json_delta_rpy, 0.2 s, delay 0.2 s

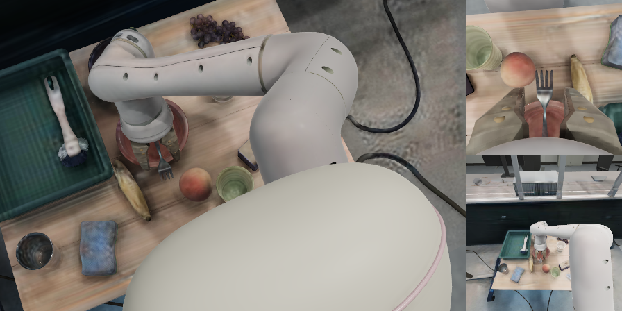R 495 30 133, -37 3 -93, 10 99 0, 49. Camera 122 33 1277, 27 -12 -96, -41 -91 0

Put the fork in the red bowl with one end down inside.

{"arm": {"position": {"x": -0.1, "y": -0.1, "z": 12.4}, "rotation": {"roll": -0.1, "pitch": -1.9, "yaw": -0.4}}}
